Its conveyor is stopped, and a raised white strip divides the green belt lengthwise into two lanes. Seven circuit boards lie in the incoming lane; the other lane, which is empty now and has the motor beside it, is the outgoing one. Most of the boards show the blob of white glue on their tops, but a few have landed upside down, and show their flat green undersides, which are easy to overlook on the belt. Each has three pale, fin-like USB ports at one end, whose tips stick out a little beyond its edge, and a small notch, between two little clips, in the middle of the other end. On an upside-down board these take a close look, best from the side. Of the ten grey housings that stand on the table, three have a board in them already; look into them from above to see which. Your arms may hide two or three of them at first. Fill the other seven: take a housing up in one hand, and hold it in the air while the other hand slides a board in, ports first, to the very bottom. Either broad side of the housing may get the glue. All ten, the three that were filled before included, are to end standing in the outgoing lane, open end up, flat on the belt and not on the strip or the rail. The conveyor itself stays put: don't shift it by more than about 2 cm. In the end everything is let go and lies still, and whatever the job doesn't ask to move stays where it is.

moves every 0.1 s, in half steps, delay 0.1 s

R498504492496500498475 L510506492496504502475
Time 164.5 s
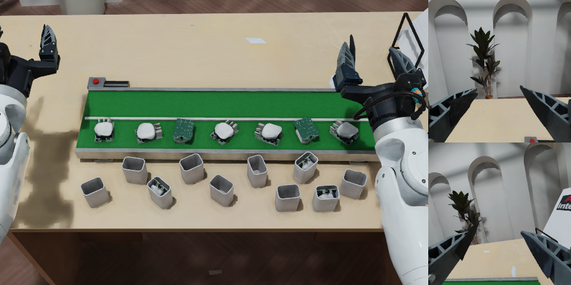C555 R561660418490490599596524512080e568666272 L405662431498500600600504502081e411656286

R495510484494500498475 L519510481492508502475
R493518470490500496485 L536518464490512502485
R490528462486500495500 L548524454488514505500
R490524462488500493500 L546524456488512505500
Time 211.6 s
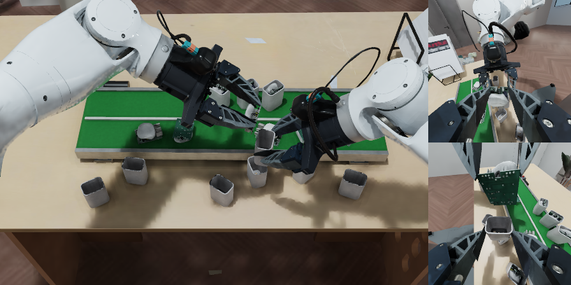C555 R513685379430569517524500597042e595624299 L510662378585548478469512406034e423610324

R498502496 L516498495484492491490
R498502496 L516502493484492491490
R500502496 L514500493486492493490
L514500495486492493490
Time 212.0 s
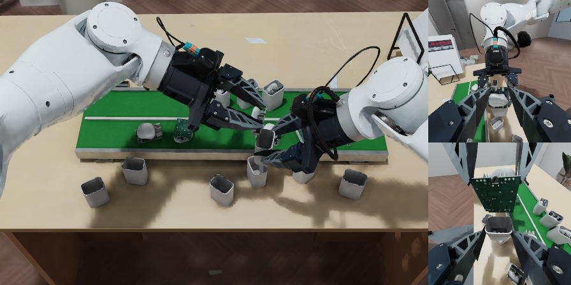C555 R513685379430569517524500597042e595624299 L513662378589541479475503403034e423613323

L516500495486494491490
L512500495490496492490
L506500496
hold
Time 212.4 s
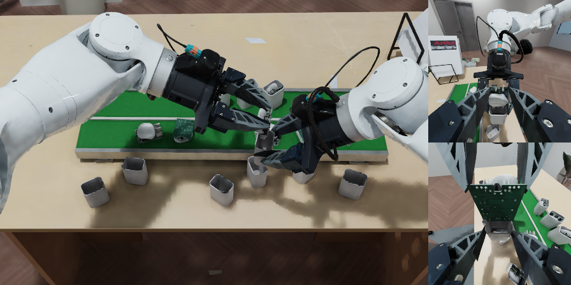C555 R513685379430569517523500597042e595624299 L515662377591535479478498402034e423615323

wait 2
L502504498
L502510500
L502512500
L500512500500502498490
L500514498
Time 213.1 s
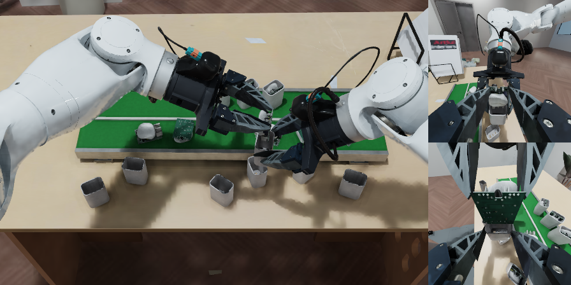C555 R512685379430569516523501597042e595624299 L515664377591535479478498402034e424617323

L502516500
L502512500
L500514498
L500514498
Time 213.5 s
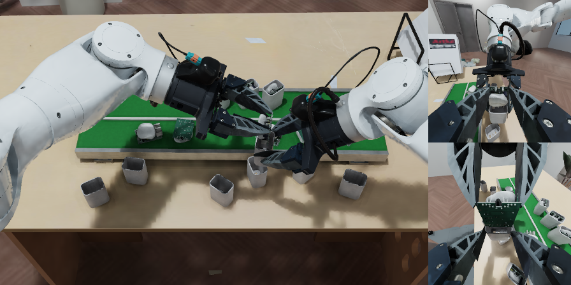C555 R513685379430569516523501597042e595624299 L515666377592534479478498402034e426618323

L500514498
L500514498
L500516498
L500514498
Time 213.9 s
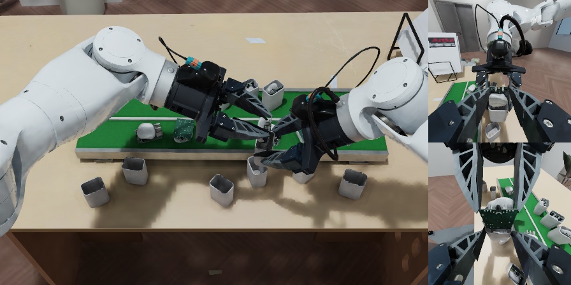C555 R513685379430569516523501597042e595624299 L515669377592534479478498402034e427619323

L500514498
L500516498
L500514498
L500514498
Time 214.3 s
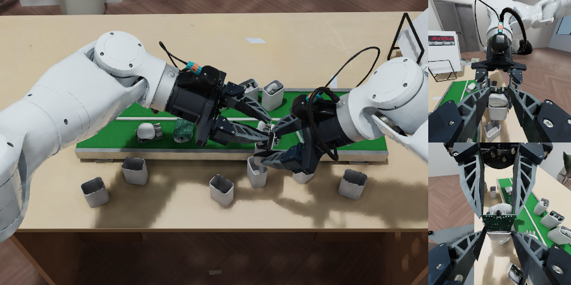C555 R513685379430569516523501597042e595624299 L515671377592534479478498402034e428621323

L500516498
L500514498
L500514498
L500516498
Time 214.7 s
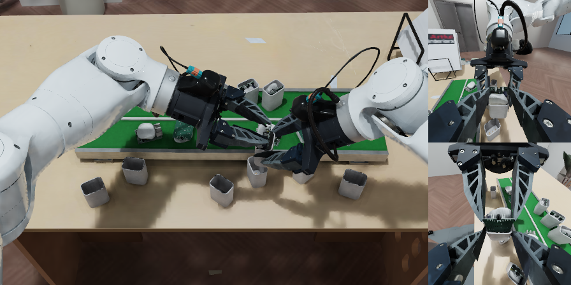C555 R513685379430570516523501597042e595624299 L515673377592534479478498402034e429622323

L500514498
L500508498498502502514
L500504500500502502509
L500502500500500500507
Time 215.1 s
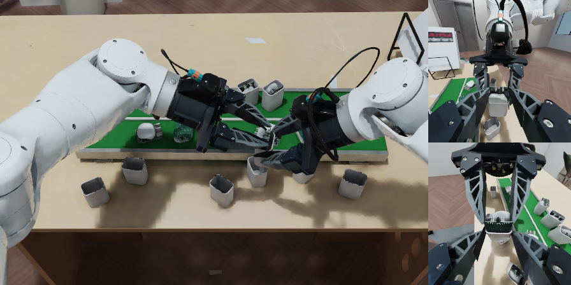C555 R513685378430570516523501597042e595624299 L515675377591534478477497403042e430623323

hold
hold
hold
L504500498500500500478
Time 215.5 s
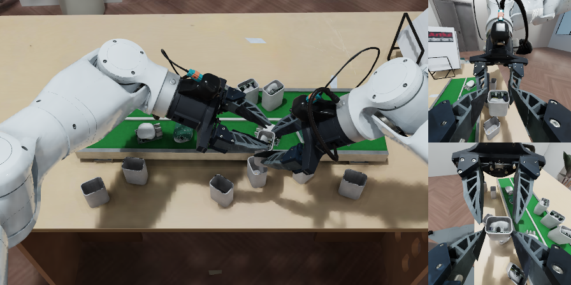C555 R513685379430569516523501597042e595624299 L515675377591534478478497403042e430623323

L506498498500500500478
L506496498500500500475
L506494500500500500486
L502502500500500502493
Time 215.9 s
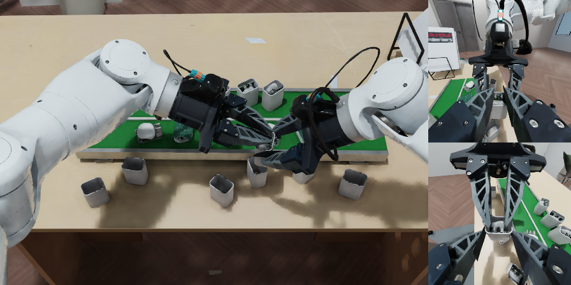C555 R513685379430569516523501597042e595624299 L516675377591534478478497403009e431623323

L502510500
L502514500
L500518500
L498514498
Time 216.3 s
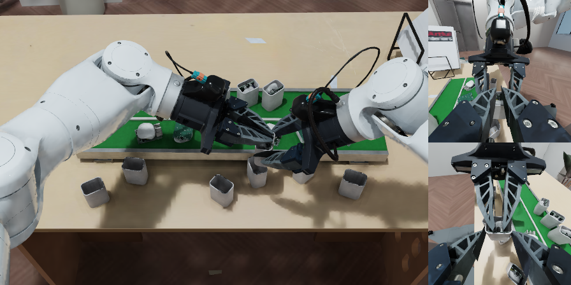C555 R513685379430569516523501597042e595624299 L517677377591534478478497403008e432623323

L500512498
L500510500
L500508498
hold
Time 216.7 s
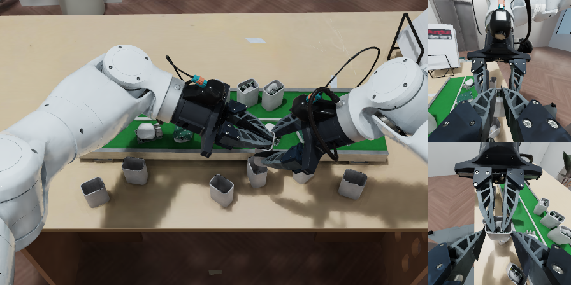C555 R513685379430569516523501597042e595624299 L517678377591535478478497403008e432624323

hold
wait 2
L490492502
L480482505
R505502514500508500490 L464466510502500500500
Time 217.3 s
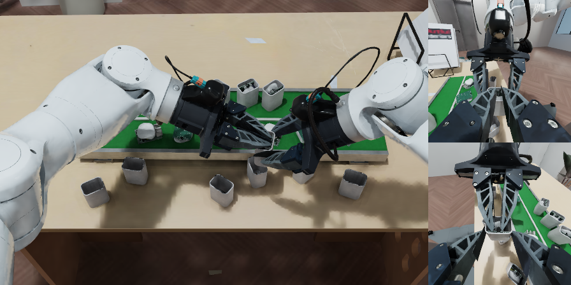C555 R513685379430569516523501597042e595624299 L515678377591535478478497403008e431623323

R511506527500514500490 L457456514504500502500
R524514545500520500490 L463468514510500508540
R531518559500524500490 L475484511519502511540
R529516555498522500490 L484494505517502511530
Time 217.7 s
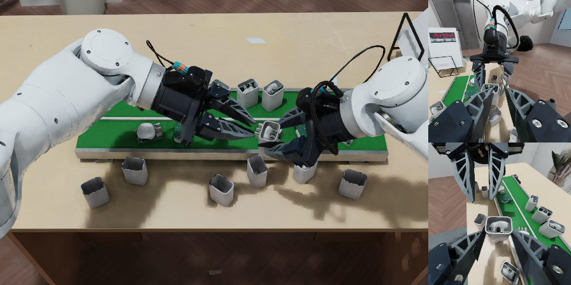C555 R517686387433569526536500593042e594625300 L508673379589541480477503403039e424619322

R527516555498522500490 L484496505517500513511
R529516561500524498490 L484500507519502515500
R531518563500524498490 L484500507519502513500
R529518563498522500490 L484500507521502511500
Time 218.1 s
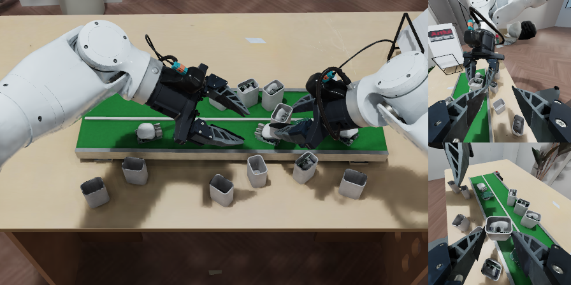C555 R523689399438569536550500586042e590626302 L505673381585551486476513404050e419614321

R531518565498524500490 L484502505523502511500
R529514565500524500490 L484500507522504509500
R529514563500526500490 L484500507525504511500
R529516565500528500490 L480502509527502511500
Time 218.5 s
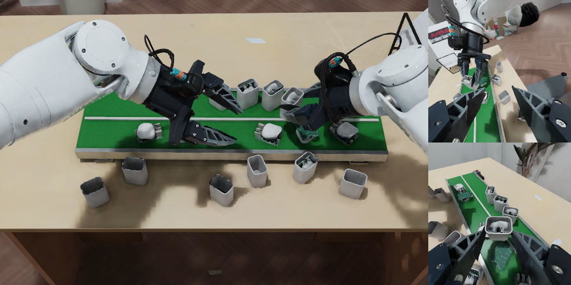C555 R530692412445570546565500576042e585628306 L502674382580560494473527408050e414610320

R520512547500520500490 L486498503518502507500
R516512539498522500490 L484500505520504507500
R518514539498528500490 L484502509526506509500
R511512527500520500490e480518503 L486500505520504505500
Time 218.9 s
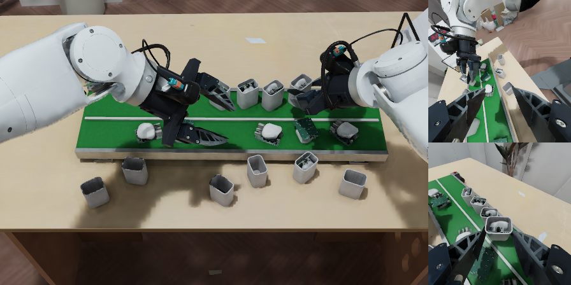C555 R535694422455570556577500563042e580630309 L498675384576565502468541414050e410607318

R505522512500520500490 L486500505520504505500
R502528506498524502490 L484502507522506507500
R494530498498518502490 L486500505520506505500
R492524496498510500490 L488500505520506503500
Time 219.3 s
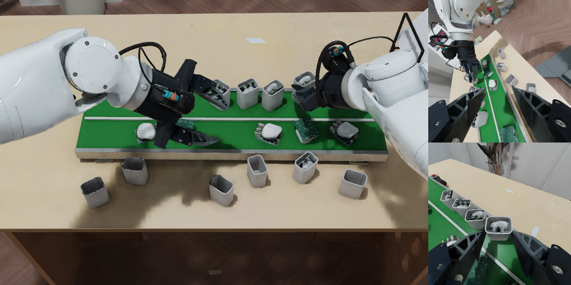C555 R536698425463569562586500551042e578633308 L496676385574567509463551422050e406606316

R494522496498506500490 L488502505520506503500
R494520496500506500490 L488502505520506503500
R496516498 L492500502514504501500
R496514496 L494498502512504501500
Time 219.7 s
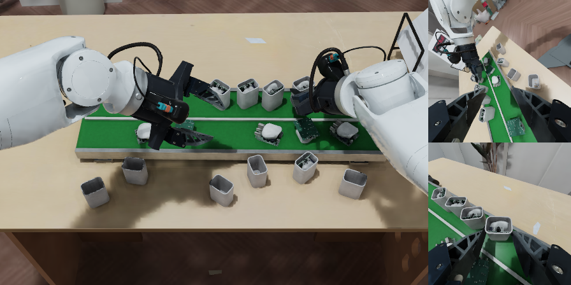C555 R536701424466570563588500547042e577636307 L493676386573566515460560431050e404605314

R496514498 L494498504514504501500
R498514498 L494498502508502502500
R496510496
R498506496
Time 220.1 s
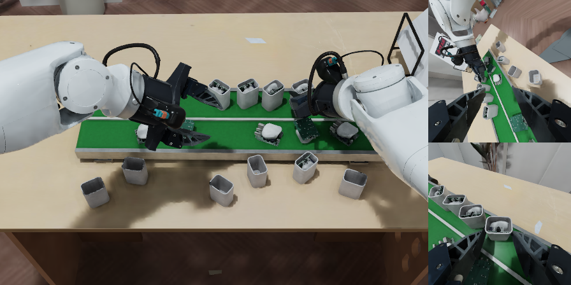C555 R536702425466569563588500547042e576636307 L493676387573566518458564436050e403605314

R498504498
R498504498
R498504498
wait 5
R500500500500500500514 L498502502506506502500
R500500500500500500510 L494504504512510505500
R500494500500500500508 L484508509520516509500
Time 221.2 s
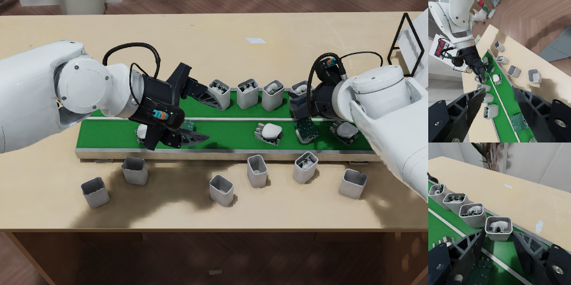C555 R536703424466570563588500548051e576636307 L492677387572567518454565440050e402605313

R500488500 L481510511527520511500
R502472500 L475512513529522511500
R504458502 L473512513529524511500
R504444504 L473514513529524511500
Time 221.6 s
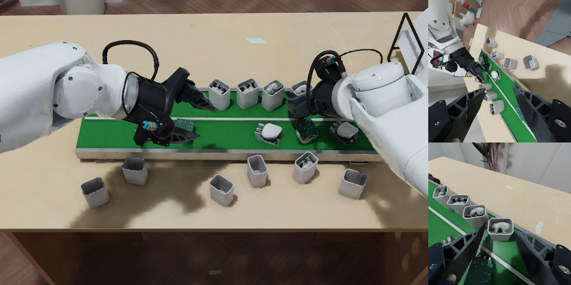C555 R535699424466570563588500548051e578636307 L487679389570569520440571463050e402605313

R502440502 L473514513529524511500
R498452490502502502491 L473514513526524509500
R491464480504504502491 L473516511524526509500
R482490461502504502495 L473516511525526511500
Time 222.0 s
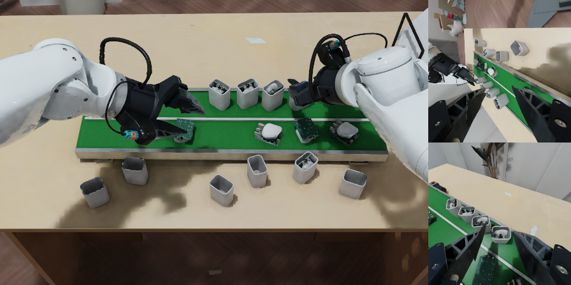C555 R534690422466569564588500547044e582635304 L482681391569570521430571491050e402605313

R473506447502504502500 L475516511525526511500
R471518437502506502500 L477516511522528509500
R467522434502506502500 L475518511521530511500
R467524432502504502500 L475516511521530511500
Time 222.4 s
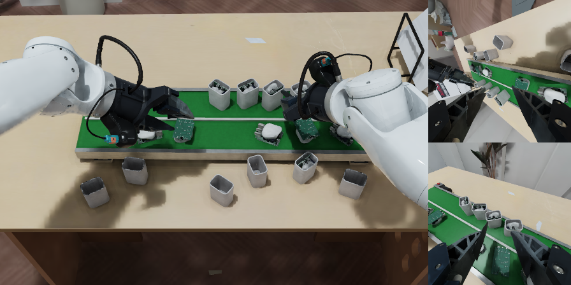C555 R528691412468567567590500543043e586641296 L477684393567572519426565518050e403606314

R467524432502504502500 L475514511521530511500
R469522431504504502500 L475516511521530513500
R467522434504504502500 L475514513521530513500
R469520439502504502500 L477512513519530513500
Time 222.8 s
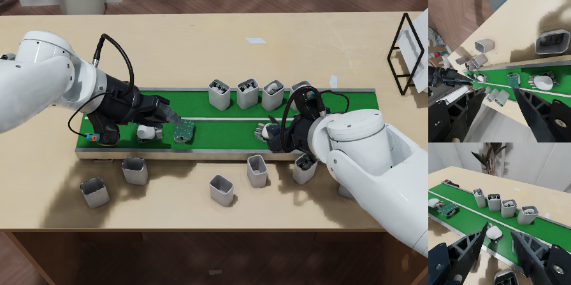C555 R522695399470564571592499540043e588647288 L472687395565575515428554544050e407606317

R471518443502506502500 L475514515517530515500
R478514453502506502500 L475514515517530517500
R478514457502504502500 L475514513517530517500
R482510465502504502500 L475512513517530517500
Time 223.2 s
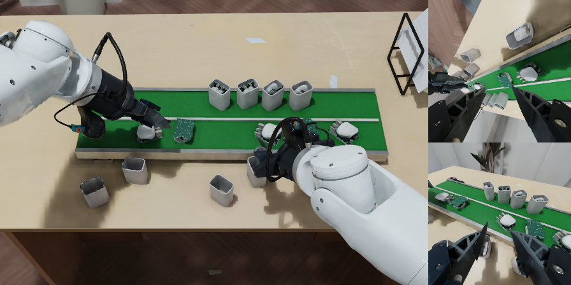C555 R517698390472562573593499536043e588651281 L467690397559580511435539565050e413605320

R482510467502504502500 L475514513517530519500
R485508471504506502500 L475514513515532519500
R485508475504506502500 L475514513515532519500
R487506479 L475514513515528521500
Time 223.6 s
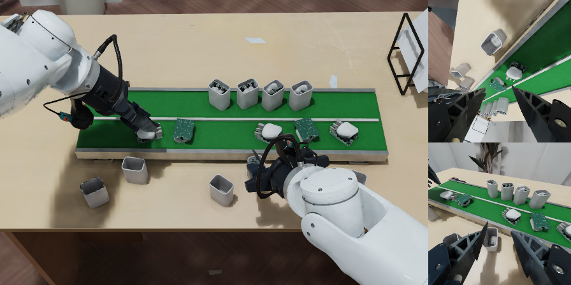C555 R515700385474560576595500532043e587654277 L461693400550586508448522583050e418605323

R489504483502504502500 L478514509511524517500
R493502488 L486506507509518514500
R493504488502502502500 L486508507509514514500
R496500492 L488506505509516514500
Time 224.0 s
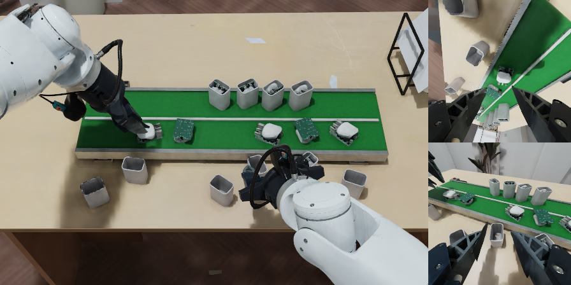C555 R513700383475559577595500530043e586655275 L457695401541591509458510590050e422604324

R496502492502502500500 L490506504509518514500
R498500494 L492504504506514510500
R496500492502502500500 L494504504506512508500
R496500492 L492504504506512510500
